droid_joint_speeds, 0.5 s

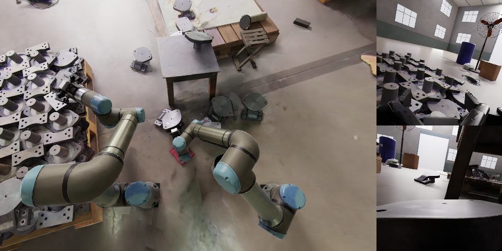R joints 142 -41 84 -34 124 -4, 502 254 43, 94 31 -13, 33 -93 17, 49. L joints 93 -87 120 -200 -33 158, 490 769 444, 48 87 -11, 87 -45 20, 88. Camera -25 115 1107, 41 2 -91, 2 -100 -2

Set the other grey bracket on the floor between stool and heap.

[0.00, 0.01, 0.00, 0.00, 0.00, 0.00, 0.88, 0.00, 0.00, 0.00, 0.00, 0.00, 0.00, 0.00]
